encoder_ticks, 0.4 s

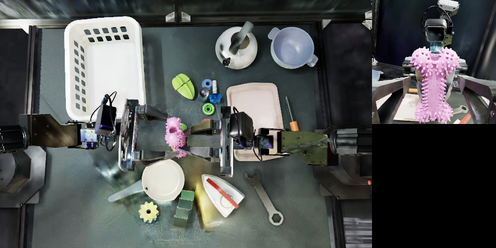R joints -8 -2 50 -7 -43 15, 46 -8 209, 5 99 -9, -98 7 19, 24. L joints 15 -1 49 20 -55 -25, 53 9 240, -3 -100 7, -97 4 22, 64. Camera -22 -2 858, 16 -2 -99, -2 -100 2
1963,2021,2618,1967,1556,2219,24,2221,2039,2610,2272,1425,1761,64

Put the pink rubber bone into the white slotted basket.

1967,2025,2609,1966,1555,2222,0,2216,2031,2600,2268,1426,1766,0
